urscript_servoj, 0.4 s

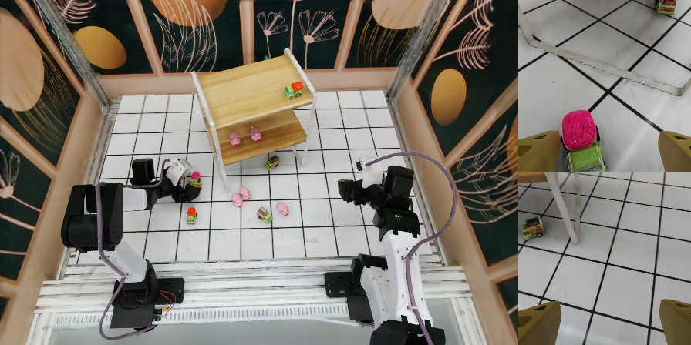R joints -11 39 32 -29 -22 -16, 257 -296 176, 80 21 -57, 25 -97 0, 65. L joints 1 97 31 19 44 31, 344 194 48, 51 -69 -51, -77 -63 8, 64. Camera -178 -9 967, 51 -2 -86, -3 -100 0
servoj([-0.1858, 0.6859, 0.5520, -0.5133, -0.3869, -0.2799]) # right
rq_move(78) # right
servoj([0.0258, 1.6899, 0.5490, 0.3252, 0.7766, 0.5495]) # left
rq_move(78) # left

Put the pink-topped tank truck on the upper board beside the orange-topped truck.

rq_move(76) # right
servoj([-0.1435, 1.5413, 0.3842, 0.6491, 0.3038, 0.1460]) # left
rq_move(76) # left
